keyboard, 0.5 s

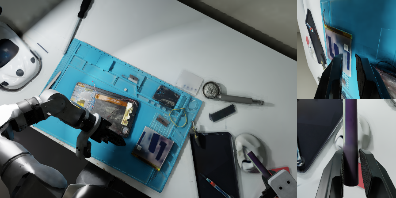R 297 747 -49, -24 80 55, 79 -16 59, 18. L -79 823 36, 70 58 -41, -50 81 30, 14. Camera 861, 0 98 19, 100 0 0

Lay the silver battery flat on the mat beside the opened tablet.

R> x18 L> a2 r26 w1 k4 q7 j6 z9
